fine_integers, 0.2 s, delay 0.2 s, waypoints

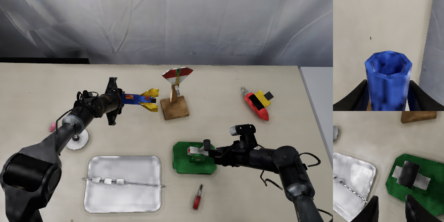R 259 -194 187, 37 60 -71, 36 -80 -48, 28. L 489 121 120, 61 -28 -74, 76 -5 65, 39. Camera -4 -3 926, 48 -5 -88, -2 -100 4
25918,-19428,18701,-24390,-3159,-6444,2762,48880,12107,12033,18561,15798,3966,3867

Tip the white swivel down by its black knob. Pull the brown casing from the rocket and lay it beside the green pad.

27774,-18248,21538,-24063,-7959,-7027,2746,44893,10015,17555,18636,12316,7206,0
